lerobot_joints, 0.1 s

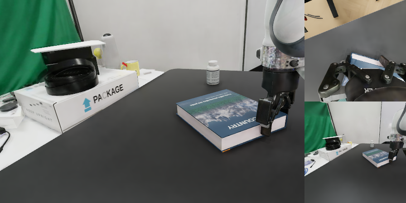R joints -15 22 1 -159 18 181 -14, 332 -116 12, -2 0 -100, 33 94 0, 90. Camera 325 425 326, 53 -75 -40, -84 -54 -12
{"j1.pos": -15.5, "j2.pos": 22.0, "j3.pos": 0.8, "j4.pos": -159.1, "j5.pos": 17.9, "j6.pos": 180.6, "j7.pos": -13.8, "grip.pos": 100}

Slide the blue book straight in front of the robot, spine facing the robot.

{"j1.pos": 1.6, "j2.pos": 23.3, "j3.pos": -4.1, "j4.pos": -153.3, "j5.pos": 23.8, "j6.pos": 176.2, "j7.pos": 3.5, "grip.pos": 99}
